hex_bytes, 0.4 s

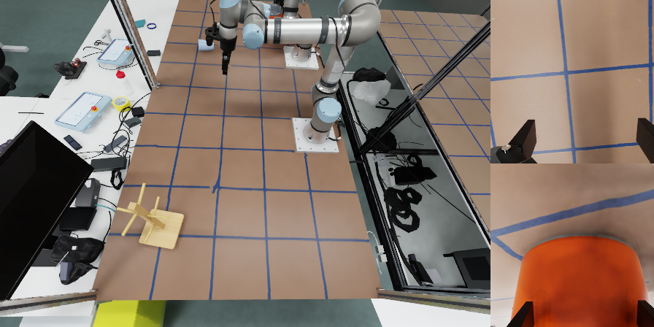R 266 929 1817, -26 67 -70, 94 0 -35, 88. L -62 693 916, -9 100 1, 8 0 100, 89. Camera 1010, 4 88 48, 100 -5 0

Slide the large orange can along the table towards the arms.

7517678C37927F67A7018800800800800800800000
